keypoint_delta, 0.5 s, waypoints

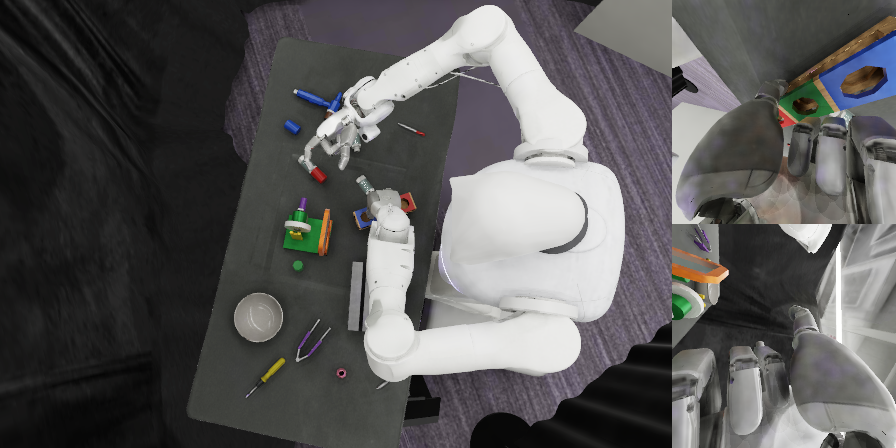R -19 1160 392, -5 7 -100, 93 -35 -7, 69, tips -60 -50 201, -59 -132 199, -28 -72 101, -7 -73 95, 13 -82 86. L 151 1364 324, 0 100 -2, -35 1 94, 48, tips -52 63 198, -51 123 198, -26 75 101, -7 77 96, 12 80 85. Camera 1402, 0 98 21, 100 0 0

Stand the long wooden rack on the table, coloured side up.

R500501500496501501505498500t500500500i500500500 L501513500516498457482500548t500500500
